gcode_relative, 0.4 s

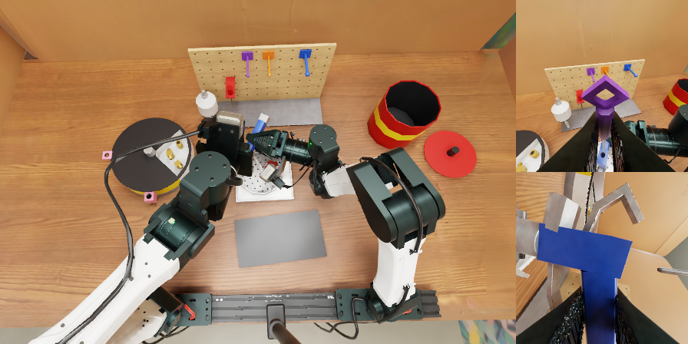R 397 39 117, 34 94 -8, -20 15 97, 28. L 347 65 283, 93 -26 -25, -26 -97 3, 13. Camera 68 26 801, 34 0 -94, -3 -100 -1

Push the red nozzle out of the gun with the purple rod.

T1 G91 G1 X0.0 Y0.0 Z0.0 A-0.1 B0.2 C0.0 S0.0
T2 G91 G1 X2.1 Y-1.9 Z14.4 A-1.0 B-1.5 C0.3 S0.0
